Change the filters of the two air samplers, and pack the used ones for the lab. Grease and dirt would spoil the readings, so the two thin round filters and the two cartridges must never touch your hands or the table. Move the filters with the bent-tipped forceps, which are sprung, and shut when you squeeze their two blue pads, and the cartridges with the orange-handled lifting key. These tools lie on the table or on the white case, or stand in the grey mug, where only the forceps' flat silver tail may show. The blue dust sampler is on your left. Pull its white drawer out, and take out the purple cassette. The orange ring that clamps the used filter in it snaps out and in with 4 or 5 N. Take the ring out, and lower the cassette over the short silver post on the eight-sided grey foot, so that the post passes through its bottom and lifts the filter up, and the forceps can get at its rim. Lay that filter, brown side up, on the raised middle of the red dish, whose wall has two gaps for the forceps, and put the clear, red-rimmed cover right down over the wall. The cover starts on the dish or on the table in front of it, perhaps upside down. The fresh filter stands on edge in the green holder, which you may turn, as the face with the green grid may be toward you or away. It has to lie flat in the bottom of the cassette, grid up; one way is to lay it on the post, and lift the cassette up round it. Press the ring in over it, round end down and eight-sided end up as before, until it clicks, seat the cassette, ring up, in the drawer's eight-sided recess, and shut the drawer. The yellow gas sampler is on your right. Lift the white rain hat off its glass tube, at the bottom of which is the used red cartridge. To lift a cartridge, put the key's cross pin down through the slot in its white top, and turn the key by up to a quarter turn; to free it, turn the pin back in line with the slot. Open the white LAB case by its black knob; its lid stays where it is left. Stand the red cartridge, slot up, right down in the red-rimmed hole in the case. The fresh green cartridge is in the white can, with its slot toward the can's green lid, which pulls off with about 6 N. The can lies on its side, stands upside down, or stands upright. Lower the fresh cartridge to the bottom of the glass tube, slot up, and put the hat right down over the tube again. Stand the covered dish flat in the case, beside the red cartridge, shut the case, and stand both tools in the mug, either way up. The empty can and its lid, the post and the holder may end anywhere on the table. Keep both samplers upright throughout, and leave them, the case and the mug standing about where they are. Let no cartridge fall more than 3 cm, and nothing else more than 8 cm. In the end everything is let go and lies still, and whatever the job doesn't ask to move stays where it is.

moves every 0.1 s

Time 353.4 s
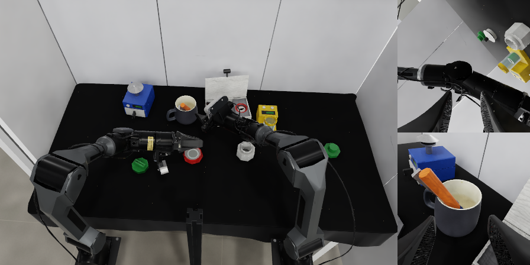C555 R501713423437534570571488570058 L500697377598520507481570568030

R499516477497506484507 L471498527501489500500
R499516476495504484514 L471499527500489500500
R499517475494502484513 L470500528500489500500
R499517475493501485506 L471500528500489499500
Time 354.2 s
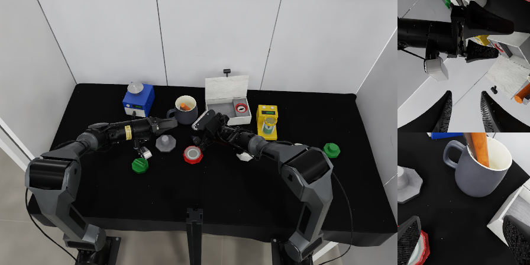C555 R501721408453560565567476570090 L480697396593520532464570562030

R499514477489495491511 L492499512500497499500
R497513474487493492506 L498500505
R495508480490493495500 L500500504
R494507479489492497500 L500500503
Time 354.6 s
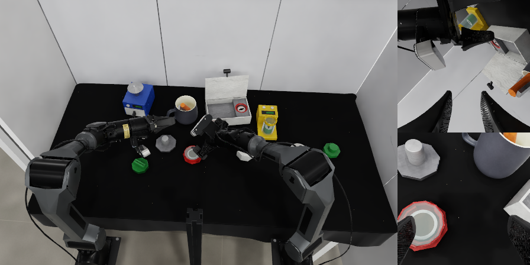C555 R501725402455570555562480576098 L479697397592520534463570561030

R494508479488492497500 L500500503
R494508479488492498500 L500500503
R496506484491494499500 L500499502
R497505487492494499500
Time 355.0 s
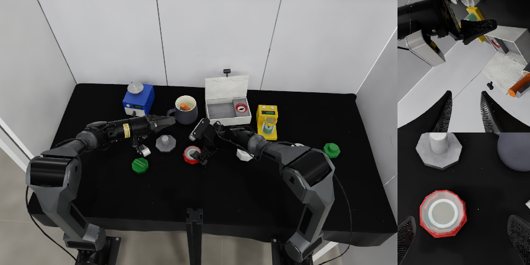C555 R499727395452576544555487582098 L479697398592519533463570561030

R498505489492495500500
R498505489492495500500
R498506489493495500500
R497506489493495500500
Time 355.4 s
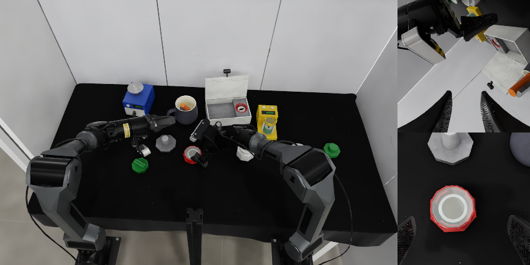C555 R499728392450579536551494586098 L479697398592519534463570561030

R497507489492495500500
R498507491493496500500
R499506493495497500500
R499506496497498500500
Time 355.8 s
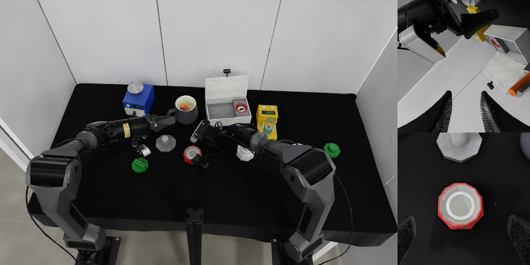C555 R499728390448579531549498587098 L479697398592519534463570561030

R499505497497499499500
R499506496497499499500
R499506497497499499500
R499505497
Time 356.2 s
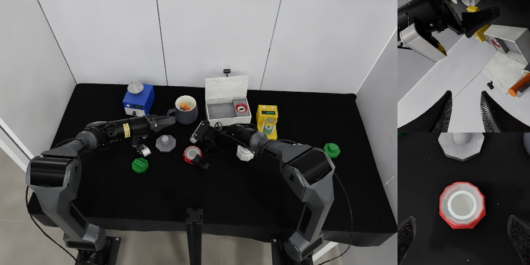C555 R499729390448580529548499588098 L479697398592519534463570561030

R499503498
hold
hold
hold
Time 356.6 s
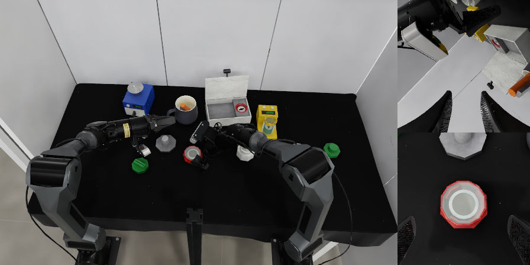C555 R498729390448580529548500588098 L479697398592519534463570561030

R492512505500500500484
R485524509500500500484
R485524510501501500492
R485519509
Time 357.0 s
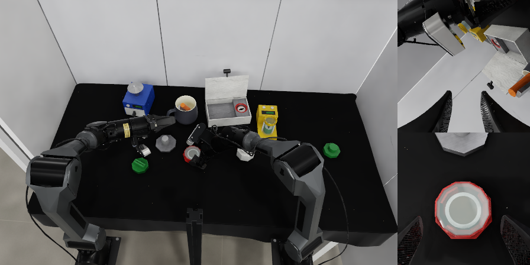C555 R496737391449582527548501587083 L479697398592519534463570561030

R486514509
R488509508
R491506506
R494502504
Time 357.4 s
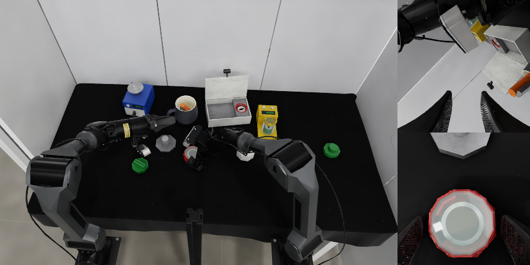C555 R493741393449581528549501587083 L479697398592519534463570561030

R496499503
R497498502
R497498502
R497498502
R498498502
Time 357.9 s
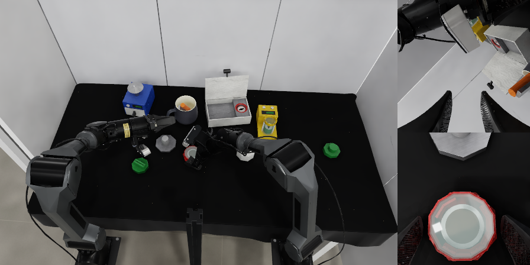C555 R492741393449581528549500587083 L479697398592519534463570561030

R498498502501500501478
R499499501501500501478
R500499501501500500489
R500500501500500500492
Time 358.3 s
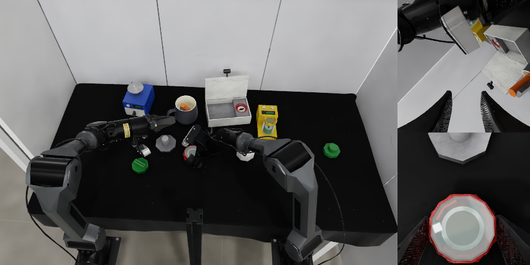C555 R492740394448580529549500587069 L479697398592519534463570561030

R500500500500500500493
R500500500500500500493
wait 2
R501494499
R501487499
R500474499
R500461498
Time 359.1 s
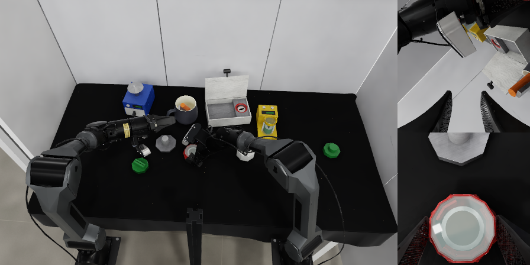C555 R492737394448581529549500587069 L479697398592519534463570561030

R508461508500508501490
R517467518499516501490
R525474526499522501490
R529477530499524500490
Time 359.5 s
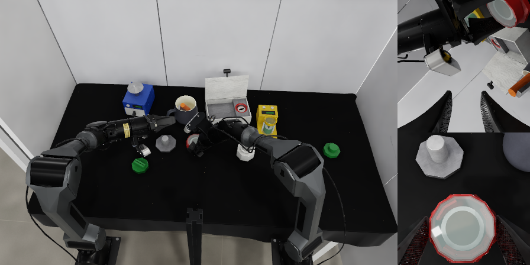C555 R496728399453580537562500578068 L479697398592519534463570561030

R530479532500525500490
R530480532500526501490
R531483532500526501490
R531486532500526501490
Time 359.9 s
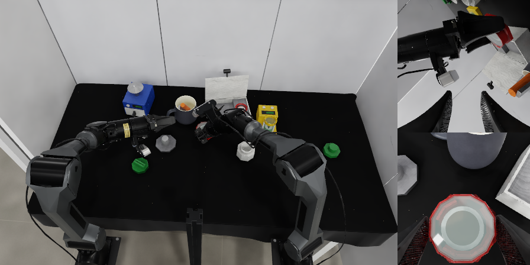C555 R505722410465580548581500558068 L479697398592519534463570561030

R532490532500526501490
R532496531499526500490
R530501529499524500490
R527503525499521500490
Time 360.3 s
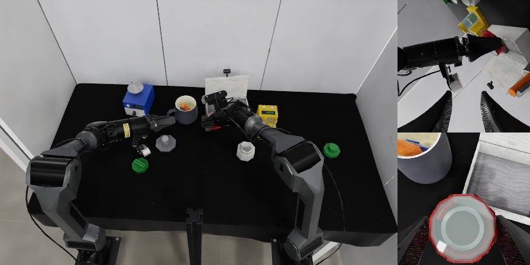C555 R513721420479580556594501534068 L479697398592519534463570561030

R523503521499518500490
R517502514500512499490
R515501512500510499490
R514501511500509499490
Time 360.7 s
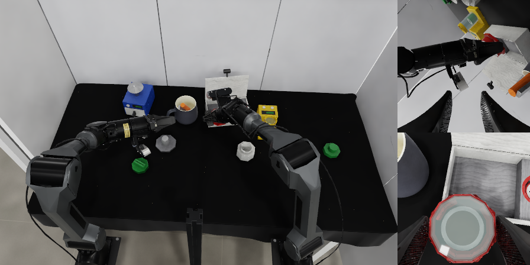C555 R517722424487580558598501522068 L479697398592519534463570561030

R514501511500509500490
R513501510500508500490
R512501509500508499490
R512501508499507499490
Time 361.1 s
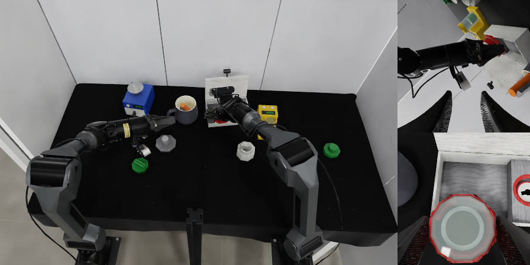C555 R520723427491580559599501514068 L479697398592519534463570561030

R512501508499507499490
R512500507500506499490
R510500505500505499490
R508499503500503499490
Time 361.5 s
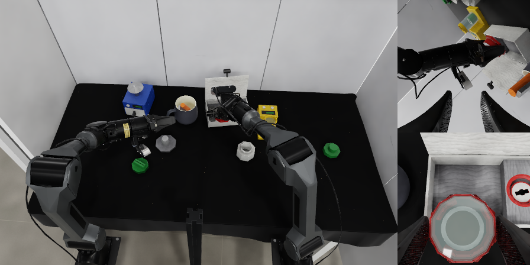C555 R521723428494580559600501509068 L479697398592519534463570561030

R507499502
R506499502
R506499502
R506499502
R505499502
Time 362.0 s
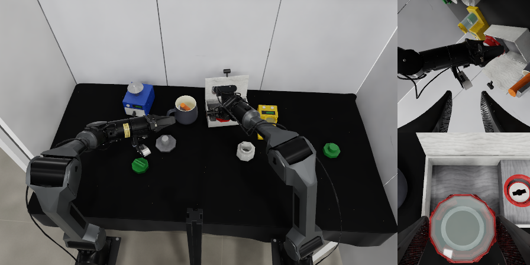C555 R522723429495580559600500508068 L479697398592519534463570561030

R504499501
hold
hold
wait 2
R498503512
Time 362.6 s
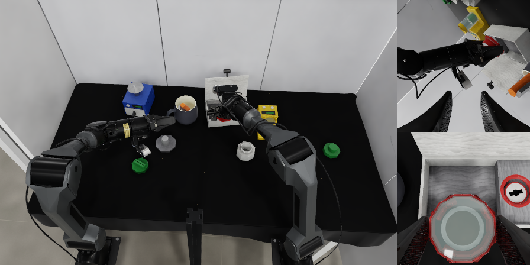C555 R523723430495580559600500508068 L479697398592519534463570561030

R496506524
R496509532
R495512534
R496509521
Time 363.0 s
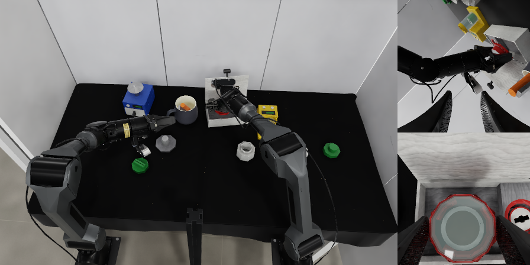C555 R522726440496580560600500507068 L479697398592519534463570561030

R498505509
R498502501
R498499500
hold
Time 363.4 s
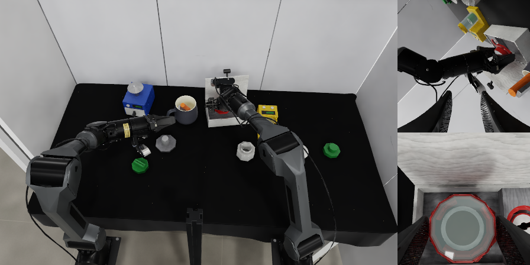C555 R522727441496580559600500507068 L479697398592519534463570561030

hold
R499504500
R499507500
R499509501
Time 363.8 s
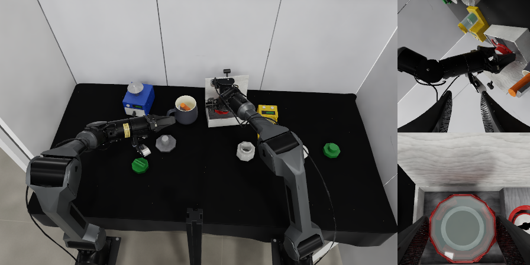C555 R522727441496581559600500508068 L479697398592519534463570561030

R499511501
R499515501
R499519501
R500517501
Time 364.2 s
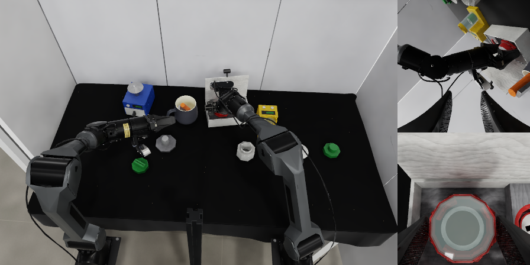C555 R521732441495581558600500508068 L479697398592519534463570561030

R500514501
R500508501
R500504501
R500502501
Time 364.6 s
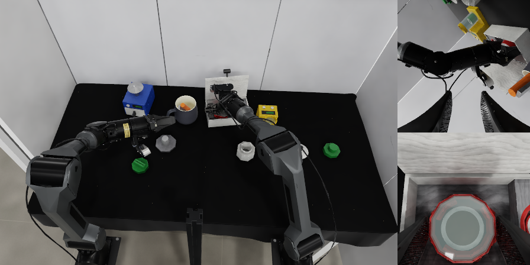C555 R521734441495581558600500508068 L479697398592519534463570561030

hold
hold
hold
R500500501500500500514
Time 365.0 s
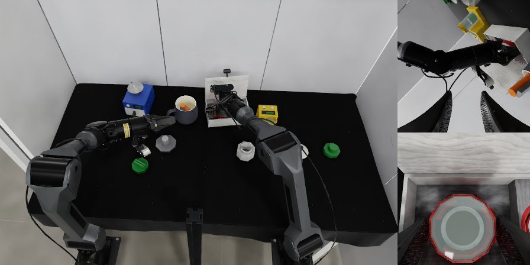C555 R522735441495581559600500508070 L479697398592519534463570561030

R500500501500500500510
R500500500500500500505
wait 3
R500490493
R501480485
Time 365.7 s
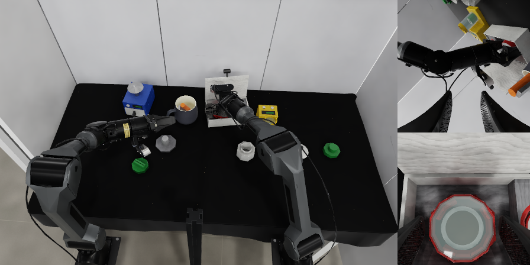C555 R522734441495581559600500508078 L479697398592519534463570561030

R501471479
R502467475
R500478480
R499490487
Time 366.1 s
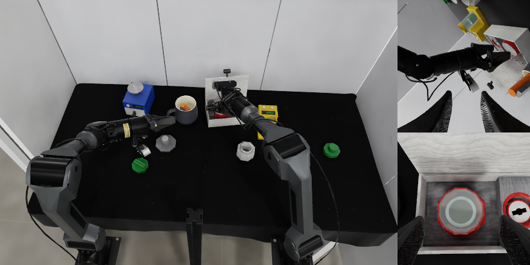C555 R523725436495580560600501508078 L479697398592519534463570561030

R499499492
R499501493
R499501494
R499500494
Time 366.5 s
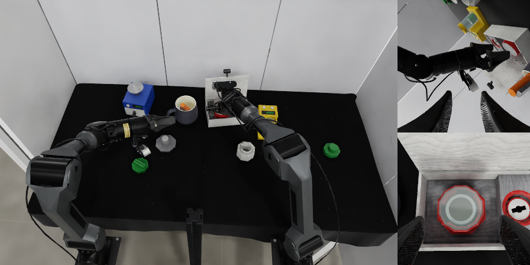C555 R523725435495580560600500507078 L479697398592519534463570561030

R499500495
R499499497
hold
hold
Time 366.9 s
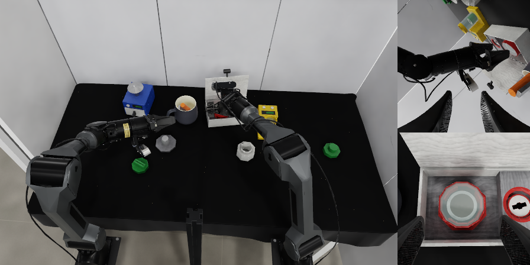C555 R522724434496581559600500508078 L479697398592519534463570561030

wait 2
R503479512506500501494
R507458524513500502494
R510440534519500502491
R512432540523500502494
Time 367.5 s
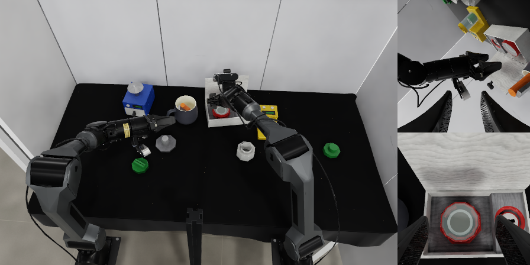C555 R523713440495573568600501507068 L479697398592519534463570561030

R513430541524499502500
R512431541524499502500
R509452528517499501500
R505474516510499500500
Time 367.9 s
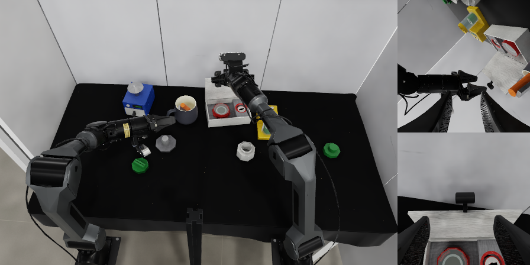C555 R526695450493558581600502507067 L479697398592519534463570561030

R503492508504499499500
R502496506
R502496506
R502497506
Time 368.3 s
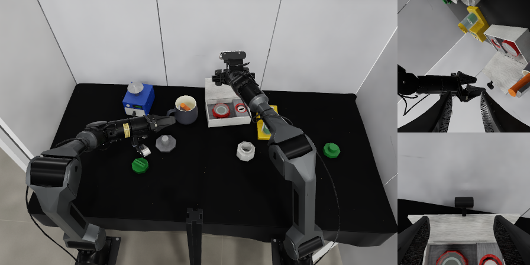C555 R527693451493556583600501508067 L479697398592519534463570561030

R501499505
R501500503
R500501502
hold
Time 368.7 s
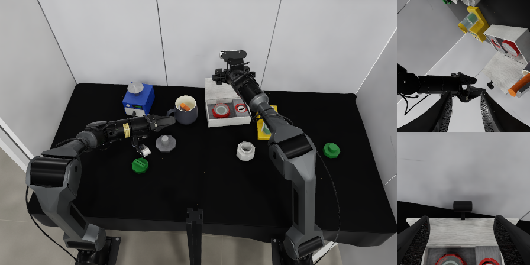C555 R527693452493555583600501508067 L479697398592519534463570561030

hold
hold
hold
R499510511501500501472
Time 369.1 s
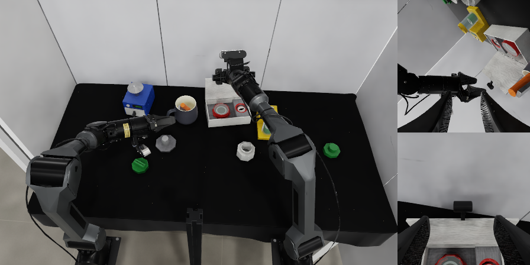C555 R527693453493555583600500508061 L479697398592519534463570561030

R498519523503500501472
R498518521503500501486
R499516518
R498510516
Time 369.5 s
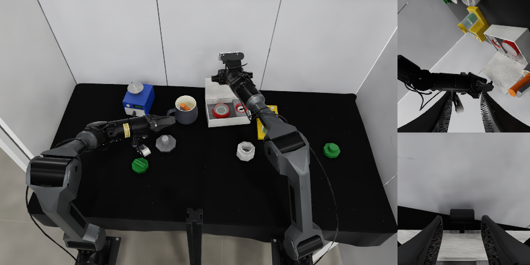C555 R527700459493553584600499509040 L479697398592519534463570561030

R498505513
R499504509
R499503504
R499502501
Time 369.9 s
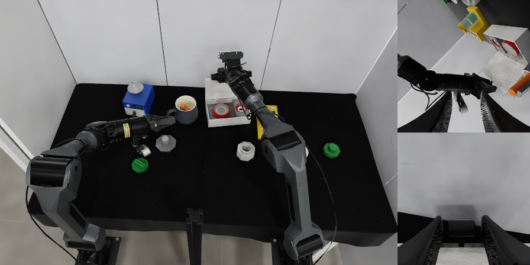C555 R526701463492552585600500509040 L479697398592519534463570561030

hold
hold
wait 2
R500500499499501500478
R500500499499501500478
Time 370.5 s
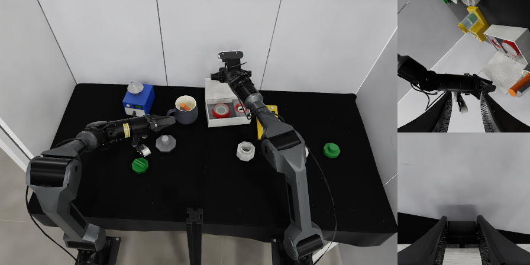C555 R526701463492552585600501509027 L479697398592519534463570561030

R500501499499501500489
R500501499499500500492
R501501499499500500492
R501501499499500500492
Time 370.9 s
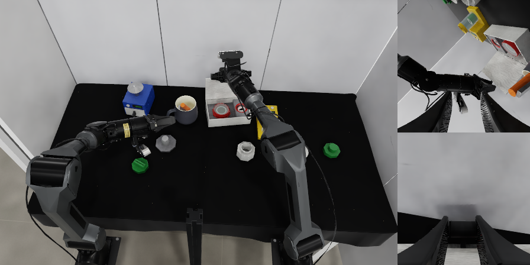C555 R526701463492552585600501509026 L479697398592519534463570561030

hold
hold
R501499486497500500490
R501498472494500499490
R503500462493500499490
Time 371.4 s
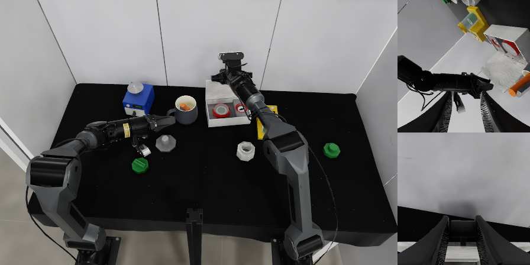C555 R527700458492555583600501509026 L479697398592519534463570561030

R504502458494500499490
R504507459495500499490
R504510460496500500490
R504515463497500500490
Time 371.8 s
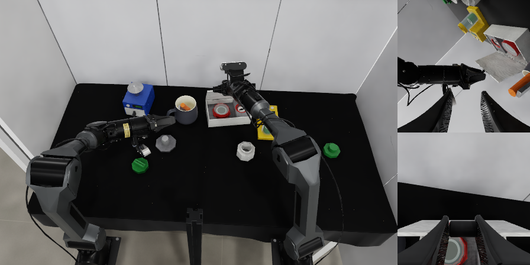C555 R528703444493561579600501508026 L479697398592519534463570561030

R503518465497500500490
R503522469498500500490
R503524470498500500490
R502528474498500500490
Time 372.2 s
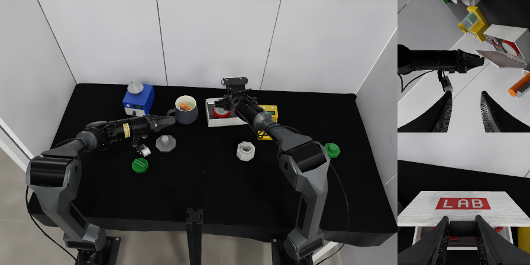C555 R529711433494564576600500508026 L479697398592519534463570561030

R502530476497500500490
R501519485
R500518489499499500490
R500517492499499500490
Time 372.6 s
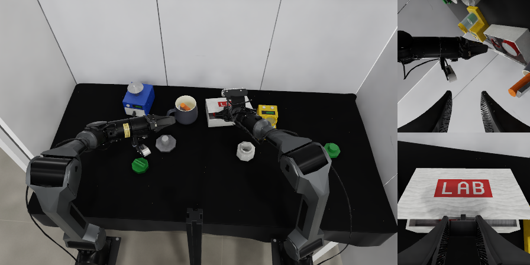C555 R529719427494567574600500508026 L479697398592519534463570561030

R500518492
R500518493
R500518495499500500490
R500517496
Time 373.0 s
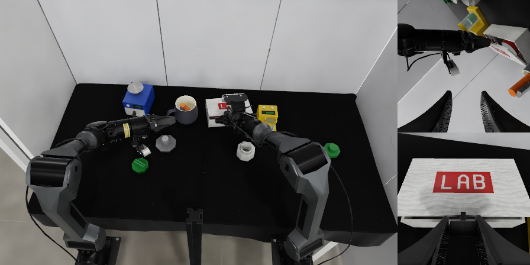C555 R530722426494567574600500508026 L479697398592519534463570561030

R500514497498500500490
R500513497
R500512497
R500513497498499500490
